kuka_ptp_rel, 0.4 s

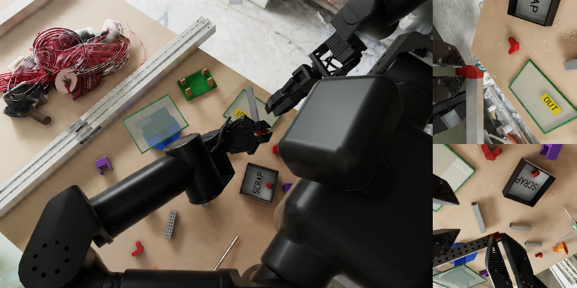R joints -6 -122 52 -148 18 -12 -7, 205 -180 187, 26 67 -69, 56 48 68, 34. L joints -104 36 -113 -141 -131 -25 19, 181 -102 213, -27 -65 -71, 75 -61 27, 12. Camera 137 185 964, 17 -22 -96, -79 -62 0

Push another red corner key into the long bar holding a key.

R: PTP_REL {A1 2.63, A2 3.06, A3 3.00, A4 -5.62, A5 -9.89, A6 12.69, A7 6.18}
L: PTP_REL {A1 -1.40, A2 -3.66, A3 -1.29, A4 -0.17, A5 1.43, A6 -5.60, A7 0.70}
L: GRIP(0.0)
